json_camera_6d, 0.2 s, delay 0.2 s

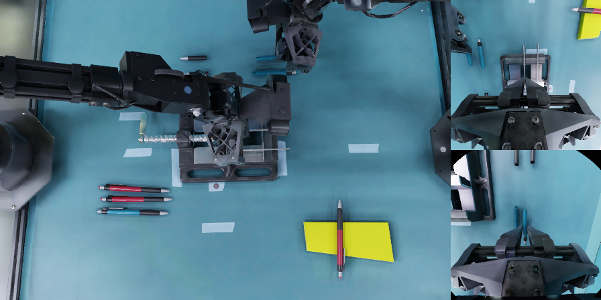R 112 -195 807, -26 30 91, -4 -95 31, 9. L 32 -35 733, 36 19 91, 1 98 -21, 0. Camera 782, -4 -22 -98
{"right": {"position": [0.112, -0.195, 0.807], "rotation": [-0.964, -0.046, -0.263, -0.038, -0.951, 0.306], "gripper": 0.009}, "left": {"position": [0.032, -0.035, 0.733], "rotation": [0.933, -0.081, -0.351, 0.007, 0.979, -0.206], "gripper": 0.000}}

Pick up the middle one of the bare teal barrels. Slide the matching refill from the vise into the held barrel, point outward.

{"right": {"position": [0.116, -0.226, 0.728], "rotation": [-0.958, -0.180, -0.225, 0.002, -0.785, 0.619], "gripper": 0.000}, "left": {"position": [-0.009, -0.129, 0.722], "rotation": [0.926, -0.006, -0.378, 0.022, 0.999, 0.040], "gripper": 0.000}}
